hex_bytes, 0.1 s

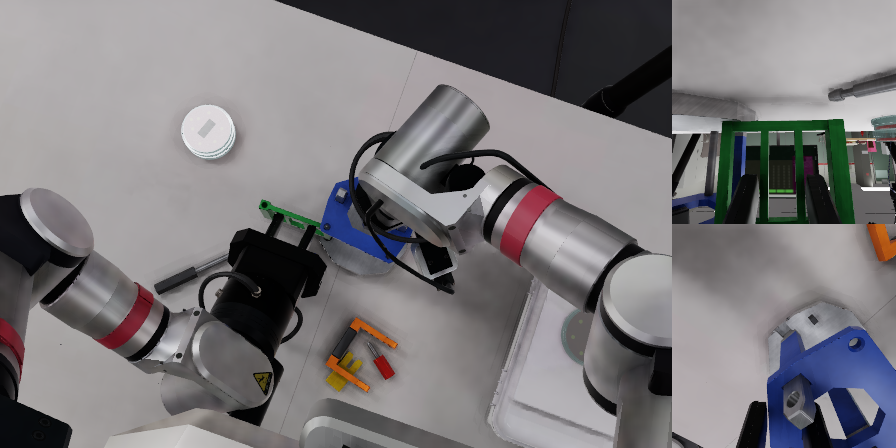R 79 960 179, 0 100 -1, -93 0 -38, 23. L -55 998 150, 30 56 77, -93 1 35, 31. Camera 1067, 0 99 16, 100 0 0

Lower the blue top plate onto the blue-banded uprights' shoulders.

8008008008008008004818008008007F38027F5852
